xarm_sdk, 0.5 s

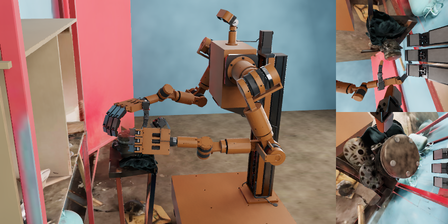R 519 -44 154, -20 11 -97, -96 15 22, 114, tips -127 -32 146, -226 -161 109, -202 -193 107, -175 -220 93. L 448 196 254, -19 -95 -24, 72 3 -69, 46, tips -135 60 128, -141 113 128, -116 139 127, -92 164 115. Camera 509 1779 923, -9 -93 -34, -100 10 0
right.set_servo_cartesian([519.0, -44.1, 154.4, 167.5, 4.4, -100.0])
right.set_gripper_position(850)
right.move_thumb(-127.3, -32.1, 146.5)
right.move_index(-225.8, -161.4, 109.3)
right.move_middle(-202.0, -193.3, 107.1)
right.move_ring(-175.2, -219.7, 93.4)
left.set_servo_cartesian([447.7, 195.7, 253.7, -109.3, 42.6, 155.1])
left.set_gripper_position(325)
left.move_thumb(-135.2, 60.2, 127.8)
left.move_index(-141.3, 113.4, 127.6)
left.move_middle(-115.8, 139.0, 126.8)
left.move_ring(-91.5, 163.7, 115.4)

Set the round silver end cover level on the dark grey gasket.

right.set_servo_cartesian([499.1, -107.4, 207.4, 167.7, 4.3, -95.8])
right.move_thumb(-127.3, -32.4, 146.4)
right.move_index(-225.4, -161.2, 109.6)
right.move_middle(-201.6, -193.0, 107.5)
right.move_ring(-174.7, -219.4, 93.7)
left.set_servo_cartesian([447.6, 195.4, 253.8, -109.3, 42.7, 155.0])
left.set_gripper_position(321)
left.move_thumb(-135.6, 60.2, 127.7)
left.move_index(-141.1, 113.2, 127.5)
left.move_middle(-115.2, 138.3, 126.3)
left.move_ring(-90.9, 162.9, 115.0)
